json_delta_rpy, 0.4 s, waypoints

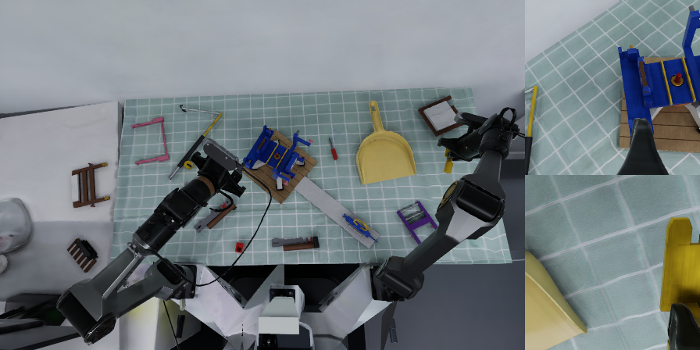R 362 -530 84, 7 1 -100, -31 -95 -3, 9. L 276 115 296, 66 -34 -67, -58 -79 -17, 43. Camera 0 -11 1062, 30 6 -95, 1 -100 -6

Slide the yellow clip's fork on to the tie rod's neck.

{"right": {"position": {"x": 81.3, "y": 96.5, "z": 25.1}, "rotation": {"roll": 5.2, "pitch": -7.3, "yaw": -4.5}, "grip": 0.00}, "left": {"position": {"x": 72.9, "y": 43.5, "z": -14.5}, "rotation": {"roll": 7.6, "pitch": -1.0, "yaw": 0.4}, "grip": 0.44}}
